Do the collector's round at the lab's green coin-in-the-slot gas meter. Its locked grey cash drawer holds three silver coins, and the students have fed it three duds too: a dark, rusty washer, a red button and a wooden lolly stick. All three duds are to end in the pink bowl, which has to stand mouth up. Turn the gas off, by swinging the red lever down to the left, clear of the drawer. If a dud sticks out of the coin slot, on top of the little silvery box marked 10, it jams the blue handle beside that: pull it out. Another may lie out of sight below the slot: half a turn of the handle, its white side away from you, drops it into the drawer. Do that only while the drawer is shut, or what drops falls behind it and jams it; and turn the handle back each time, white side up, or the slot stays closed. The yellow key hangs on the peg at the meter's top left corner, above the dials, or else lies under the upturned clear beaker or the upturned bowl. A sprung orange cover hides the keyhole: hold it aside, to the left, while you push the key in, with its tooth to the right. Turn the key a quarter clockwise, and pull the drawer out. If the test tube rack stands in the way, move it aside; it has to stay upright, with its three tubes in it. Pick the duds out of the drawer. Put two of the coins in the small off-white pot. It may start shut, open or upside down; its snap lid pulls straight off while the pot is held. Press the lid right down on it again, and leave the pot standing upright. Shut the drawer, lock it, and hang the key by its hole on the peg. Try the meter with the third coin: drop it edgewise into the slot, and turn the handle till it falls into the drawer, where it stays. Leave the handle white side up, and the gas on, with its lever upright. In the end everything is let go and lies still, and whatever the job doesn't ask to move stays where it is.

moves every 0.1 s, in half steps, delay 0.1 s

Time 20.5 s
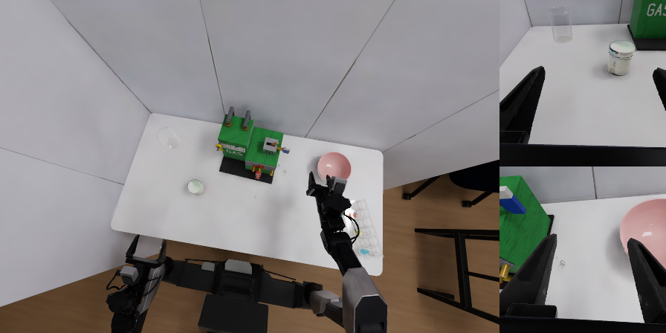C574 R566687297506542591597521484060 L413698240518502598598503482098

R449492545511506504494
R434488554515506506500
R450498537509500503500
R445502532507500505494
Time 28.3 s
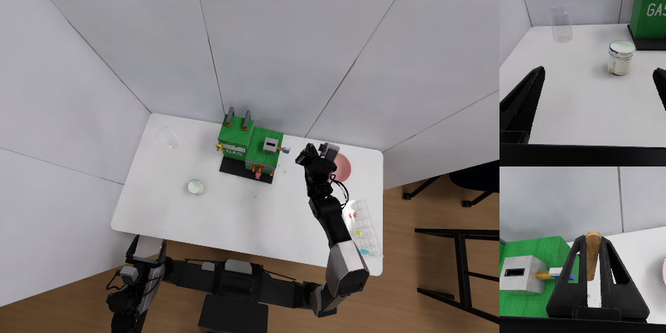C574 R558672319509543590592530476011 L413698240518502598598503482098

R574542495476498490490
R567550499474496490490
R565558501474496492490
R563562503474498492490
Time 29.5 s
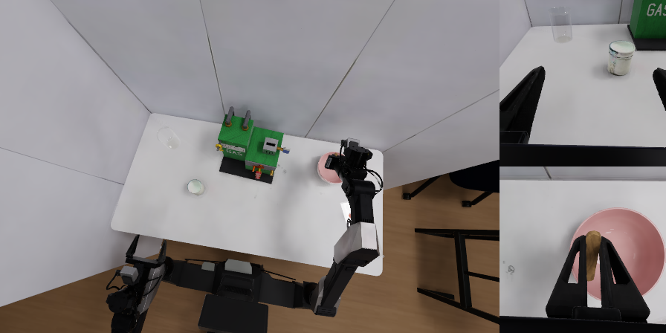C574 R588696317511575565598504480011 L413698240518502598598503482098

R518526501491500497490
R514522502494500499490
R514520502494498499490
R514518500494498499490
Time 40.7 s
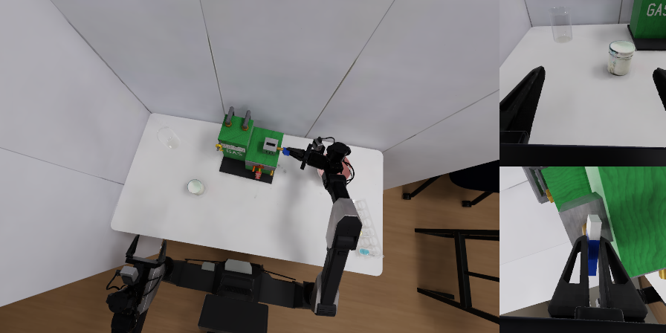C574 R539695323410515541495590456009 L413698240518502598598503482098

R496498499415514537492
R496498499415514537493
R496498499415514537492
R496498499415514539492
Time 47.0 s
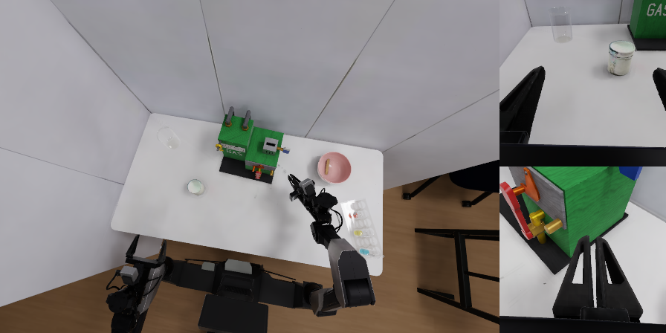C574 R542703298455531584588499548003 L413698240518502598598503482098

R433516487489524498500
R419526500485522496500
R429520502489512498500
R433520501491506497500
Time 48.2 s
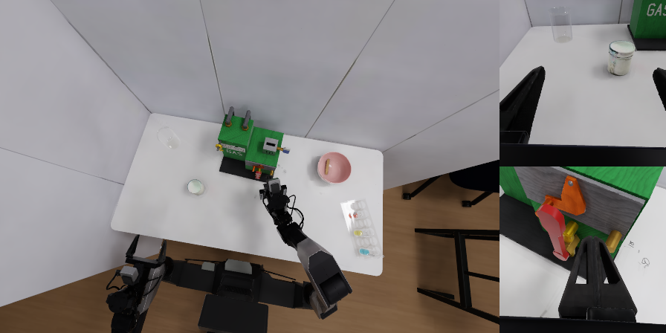C574 R520708300482541589598499520000 L413698240518502598598503482098

R485506509498502500500
R485506509
R487504506
R492504501
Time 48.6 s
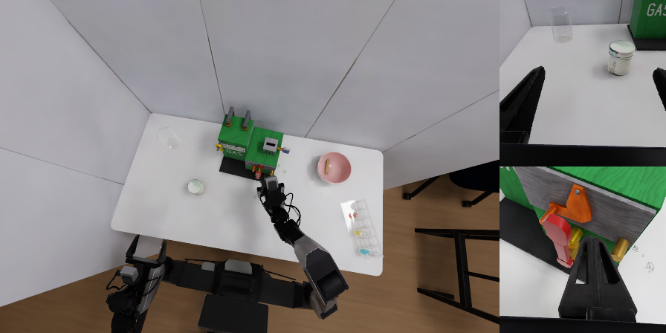C574 R518708302483541590598499519000 L413698240518502598598503482098

R496504499
R496504499
R496504499
R496504499
R498502498
hold
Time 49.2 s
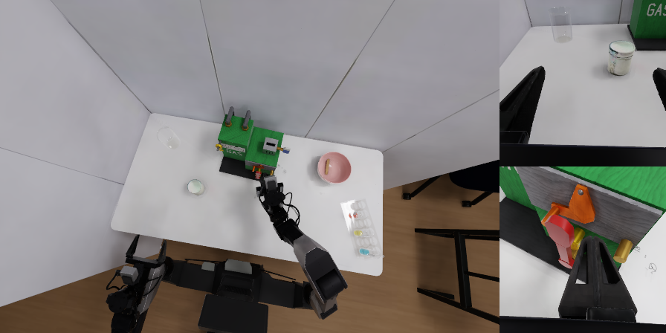C574 R518709302483542589598500519000 L413698240518502598598503482098

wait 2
R478496504
R457494509
R439496513
R435504513
R433514512
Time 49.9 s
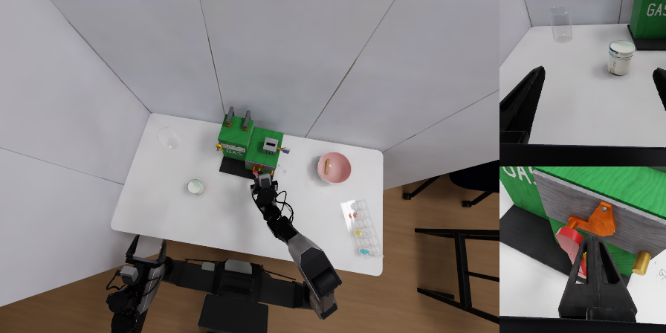C574 R511707304485542590599499517000 L413698240518502598598503482098

R433522512
R437534509
R441542508
R448552507
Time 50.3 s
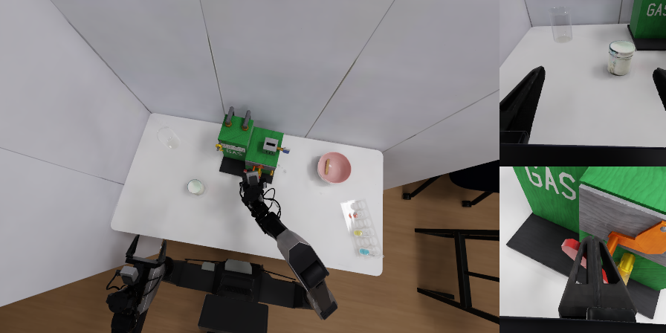C574 R501709307484540590599500517000 L413698240518502598598503482098

R458554503
R470546501
R478542500
R484536501
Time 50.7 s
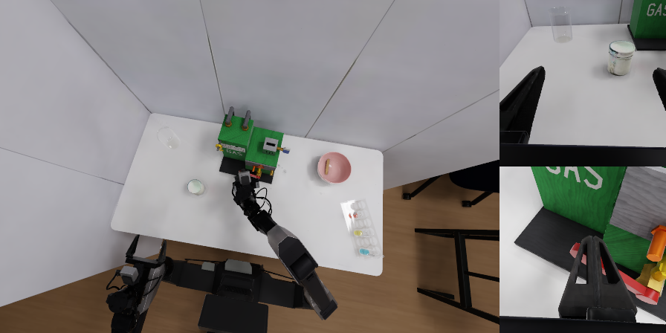C574 R494716308484541590598500518000 L413698240518502598598503482098

R486532500
R490528500
R492522499
R496522501
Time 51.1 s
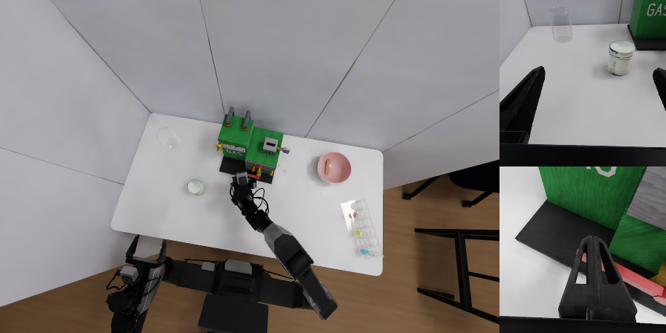C574 R492720308483541590598500518000 L413698240518502598598503482098

R496522501
R498524498
R500518498
R500514498
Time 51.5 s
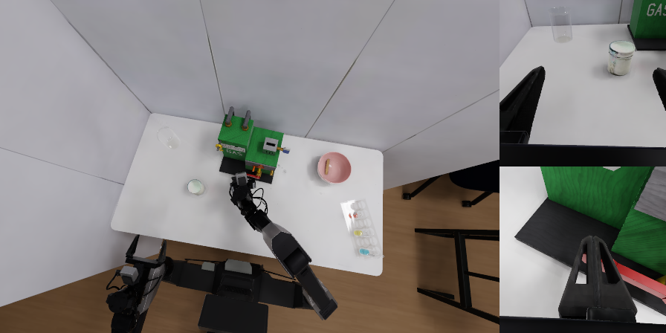C574 R491722309483540590598500519000 L413698240518502598598503482098

R502514498
R502514498
R501514496
R501514496
R501512496
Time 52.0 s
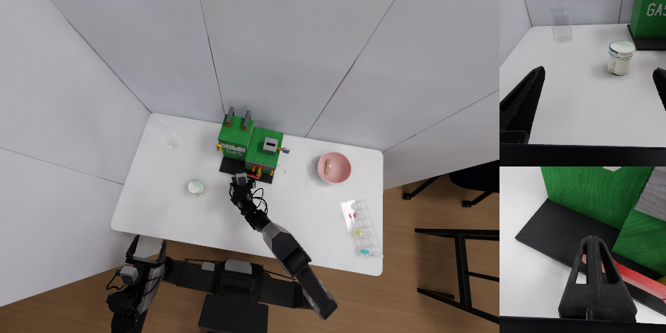C574 R491722309483540590598501519000 L413698240518502598598503482098

R502512498
R502512498
R502512498
R502510498
R502510498
R502510498
R502510498 L502472510492500501500
R502510498 L503446520486500502500
R502510498 L505454517488500502500
R502510498 L507460527488500502500
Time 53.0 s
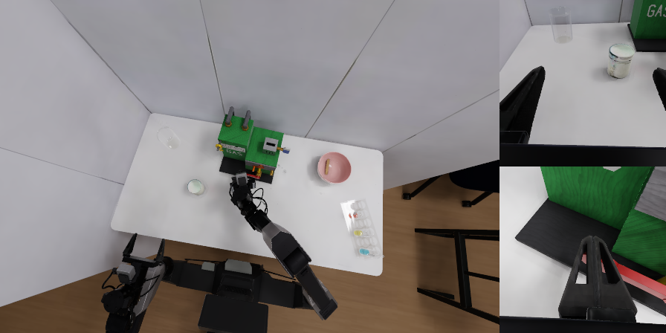C574 R491722309483540590598501519000 L413692242518507598598503481098

R502510498 L506454537486500502500
R502510498 L510440549482500503500
R502510498 L512462532488502502500
R502510498 L507472539488498502500
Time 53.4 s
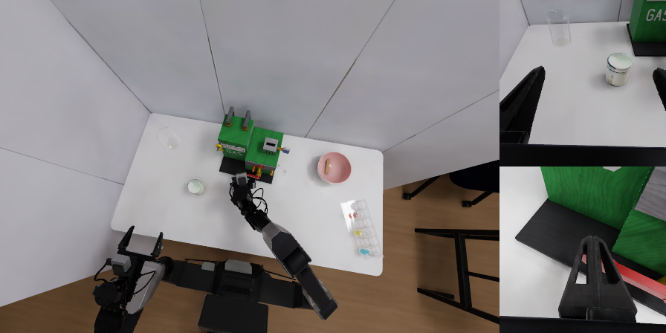C574 R491722309483540590598501519000 L415683248519515597598503480098

R502510498 L507470550487498504500
R502510498 L513460565485500505500
R502510498 L511476543490500502500
R501500496 L514490546487504506500
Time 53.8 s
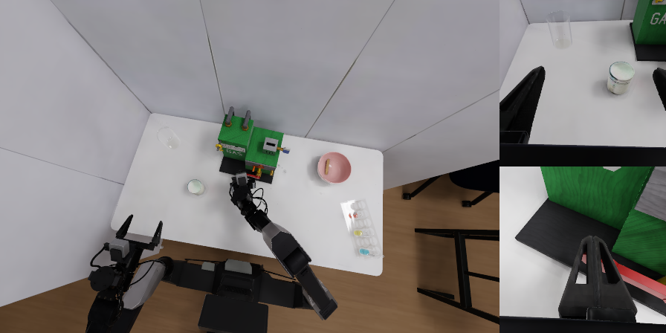C574 R491722309483540590598501519000 L416676258517523596598503482098

R501492496 L520496557482508511500
R501486496 L518494568480504512500
R487484470498496500514 L520508559478508514500
R472482444500492502507 L525518550477514518500
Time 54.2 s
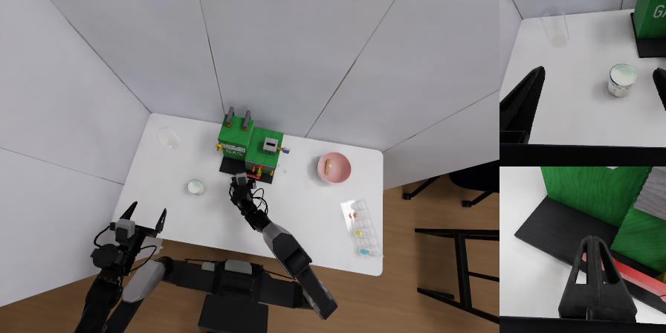C574 R491722308483542589598500518002 L420675268519535592597508477098

R470482446502490502500 L518516535482512513500
R455482465505478507508 L520524531482514515500
R445468487513468514512 L522530531479518520500
R444466491515466516520 L527538536475522521500
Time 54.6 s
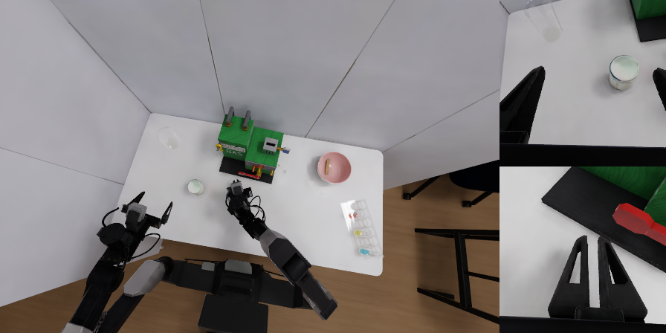C574 R485726298473545585595499530012 L424679275523548585593516466098

R447470489515466514514 L529542538473524521500
R449474488514466512520 L528544534473524519495
R449474488516464511513 L530544531473526519495
R449472488517464513520 L529548529474526517495
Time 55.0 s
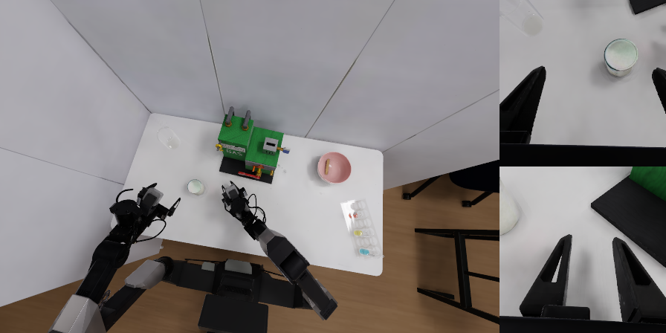C574 R475726294450539577584502554037 L429687281527565571583521448096

R450474490515466514514 L529550529474526515500
R450476490514466512521 L527552526474528515500
R448474493514466512514 L526554524474528515500
R450472494515466514520 L528556522474528513500
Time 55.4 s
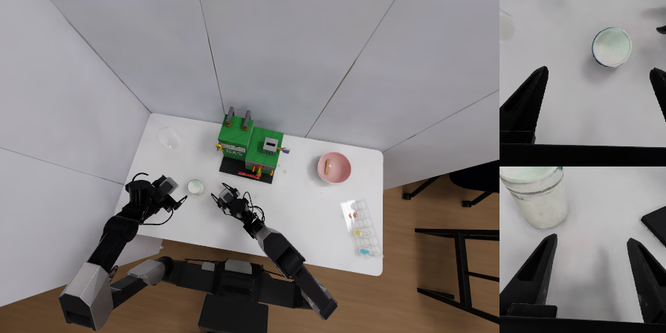C574 R464728289429534562567503574063 L434696286531579553569520430093

R452472494517466513513 L530558519473530511500
R461474495517470513520 L525554516475526506495
R469474495514476512513 L520548513479522506495
R475472498512480510507 L516538509485518505500
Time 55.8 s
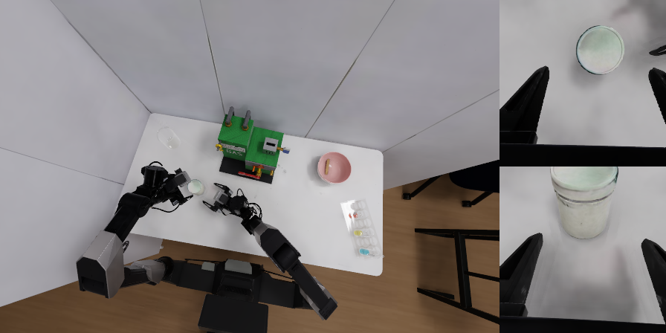C574 R456728285415527545548503588088 L439706289533588533553511416090

R485468505512488508500 L511522506490510502500
R494466511510498508500 L511518502492510501500
R498464511510500508500 L510518500492510501500
R498462511509500507500 L511520502492510501500
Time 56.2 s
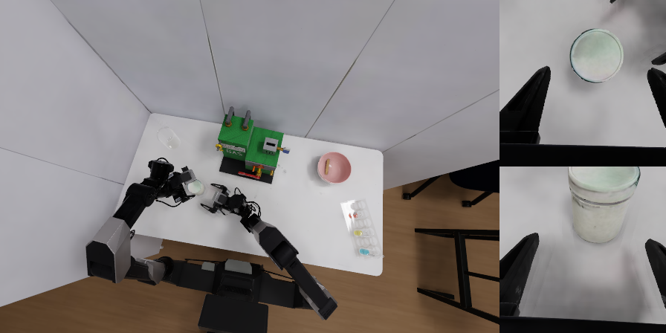C574 R453729284412525539541502591091 L441711290534591524545506411089

R498460511509502507500 L508520501492508501500
R498460511509502507500 L508516501492508499500
R499468508507500507500 L508514501492508499500
R501478506505500505500 L507516503494508501500
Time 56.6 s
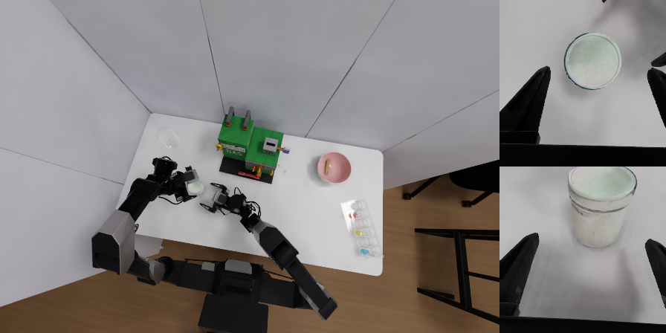C574 R453727284411523540541501591091 L442714290535592517540502409089

R501490504 L504512501496506501500
R500496500 L504506499
hold
hold
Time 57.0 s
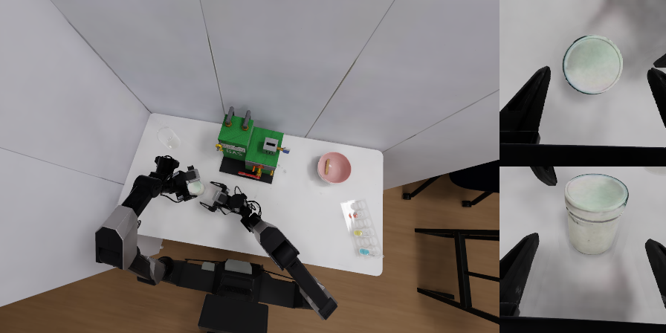C574 R453725285411521540541500591091 L442716291535593515538500407089

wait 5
R476508514 L499516504500500500493
R458514526 L499530508500500500493
R463520521 L499530506
R468532512500500502495 L496524503
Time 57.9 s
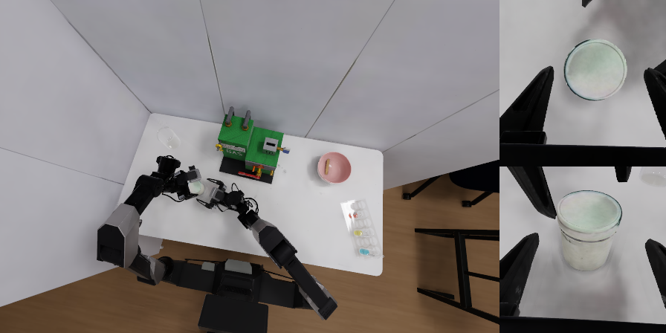C574 R449723289411519541541499591091 L443719291535592514537500407083

R469528511501502506495 L496516503
R469526511501502506500 L498516500
R478524504 L498510500
R482520503501500504493 L498508500
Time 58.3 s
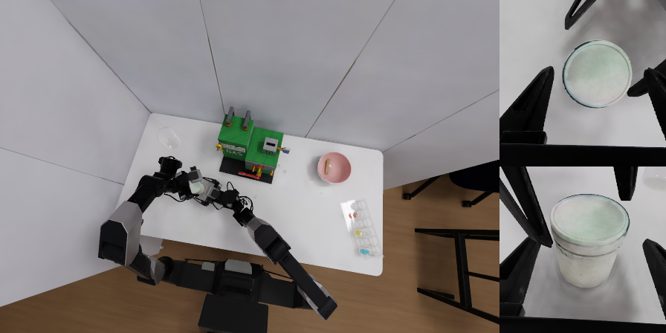C574 R444726291410515541541499591087 L443722292535593514537500407082

R485516505501500504493 L496508501
R485516507501500504500 L496510501
R485516505501500504500 L498508500
R485516505 L498508500
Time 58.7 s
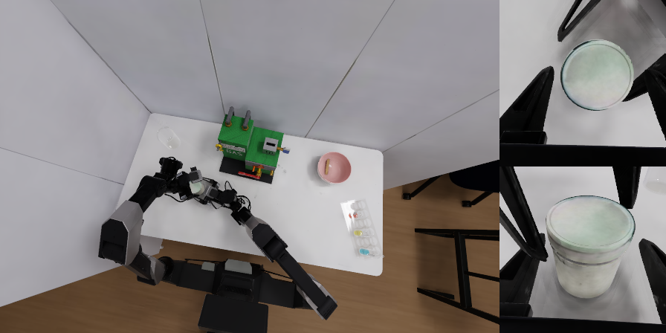C574 R441727292410511541541499591080 L443723292535593514537500407082

R482516503501500504500 L498508500
R486514502 L498508500
R492516499498500500465 L498504500500498500463
R496512499498502500465 L496502501500498500463
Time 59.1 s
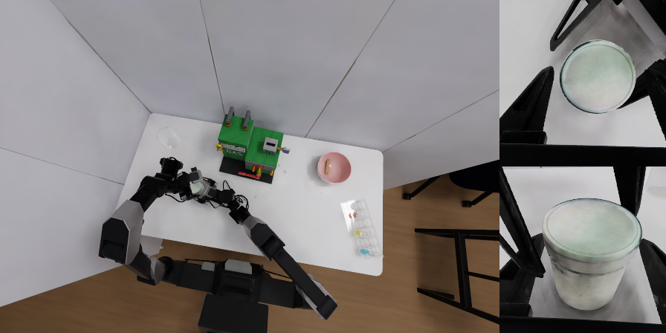C574 R439728293409509541541499591074 L443724292535593514537500407076

R498506500500502500478 L496500503500498500476
R500506500500502498485 L498500500500498500484
R500506500500502498485 L498500500500500500484
R500506500500502500485 L498500500500500500484
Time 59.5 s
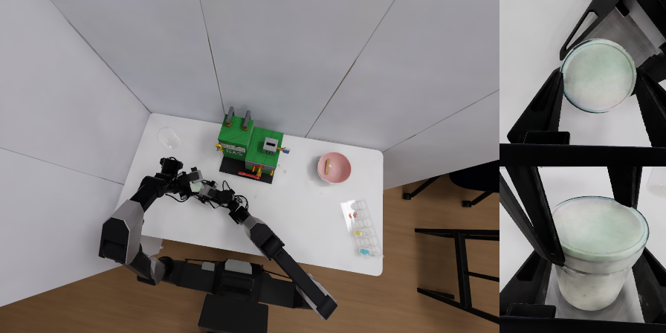C574 R438729293409508541541499591060 L443724292535592515537501407062

hold
R500504500
R500504500
hold
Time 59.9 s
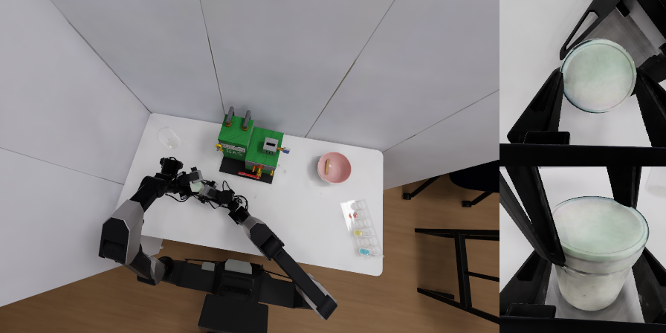C574 R438729293409508542542499591060 L443724292535592515537501407062

L498494500489500496490
L498488502478500492490
L500486502472498489490
L501484504474498488490
R500510500 L501480506483498493490
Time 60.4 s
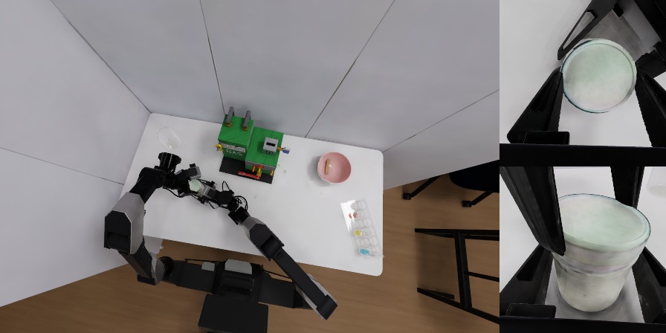C574 R438729293409508542542500591061 L442723292539592501536485408062

R500518500 L501476504491498495490
R500526498 L501472504
R502534498495498497490 L501472504
R502540498493498495490 L501472504500500498490
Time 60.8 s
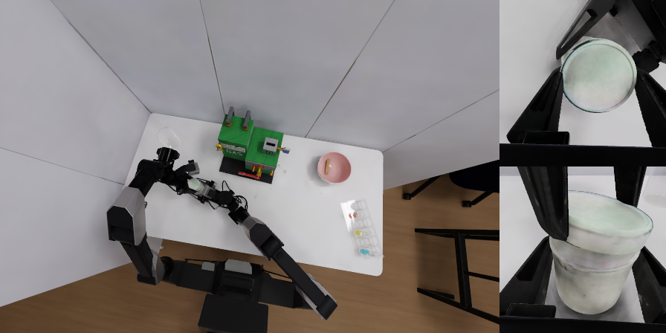C574 R438727293409505542542497591060 L442720292541591495536478409062

R502536498493500495490 L501474506
R502528498493500495490 L499482506
R502528498493500495490 L499484504
R502528498493500495490 L499488504
